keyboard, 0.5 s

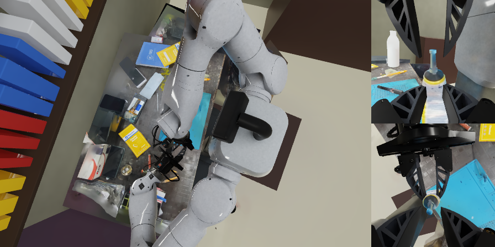R -5 864 72, 9 98 -18, -63 19 75, 29. L -7 918 56, 67 10 73, 74 -13 -66, 26. Camera 1091, 0 99 16, 100 0 0

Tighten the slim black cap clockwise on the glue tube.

R> a6 r18 s2 L> x26
